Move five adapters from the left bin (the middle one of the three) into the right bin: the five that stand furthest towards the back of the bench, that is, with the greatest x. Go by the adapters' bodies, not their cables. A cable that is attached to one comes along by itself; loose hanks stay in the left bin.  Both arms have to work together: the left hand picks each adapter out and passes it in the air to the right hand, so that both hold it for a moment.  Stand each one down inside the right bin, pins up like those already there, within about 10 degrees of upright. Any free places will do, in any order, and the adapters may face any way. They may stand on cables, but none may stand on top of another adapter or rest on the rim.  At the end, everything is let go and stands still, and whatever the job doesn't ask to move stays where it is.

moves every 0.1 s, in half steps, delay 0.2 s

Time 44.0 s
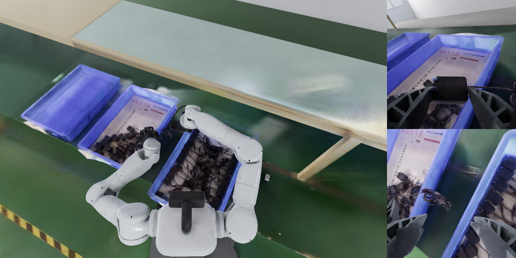C557 R476755415466589530593536497067e561695348 L434763419474548584595529513045e392747315

R445518501505518513500e478496502 L584522499504538522490
R473516495505510505495 L550510506505524515490
R475512489500500502495 L526506505504510507490
R491508494 L511498506
R498504498 L505496503
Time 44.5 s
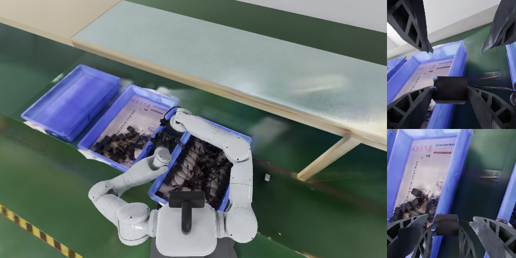C557 R461757420462584539588546487064e551697350 L454768417492541591589544488045e394748316

L501492504
L500492502
R500504498 L500492502
R500502498 L500494502
L500494502
L500496502
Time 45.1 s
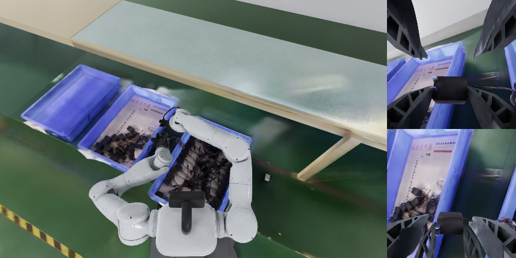C557 R461758419462584538588546487063e550697350 L455769417492541591588545487045e394748316

hold
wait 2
R494514501
R486526503
R484532503
R485532505
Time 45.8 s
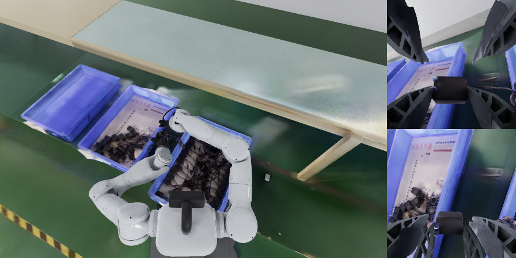C557 R460760419462584538588546487063e549698350 L455768418492540591588545487045e394748317

R485534507
R483536506e474510501
R489526504e480504500
R495516505
R497506505502500500469
